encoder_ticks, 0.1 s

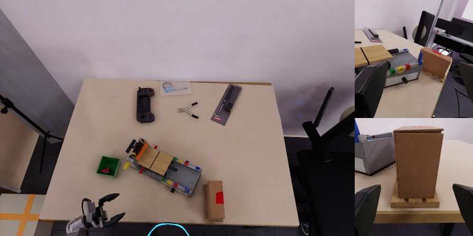R joints 49 -14 11 -4 10 -58 3, 118 -177 58, 100 4 2, 4 -100 0, 79. L joints 41 66 34 -16 -85 -3 -70, 177 203 211, 50 -86 8, -85 -47 25, 77. Camera 67 -24 1099, 48 3 -88, 5 -100 -1
2602,1890,2178,2002,2167,1387,2081,79,2512,2801,2438,1871,1078,2009,1251,77

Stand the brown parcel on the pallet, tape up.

done
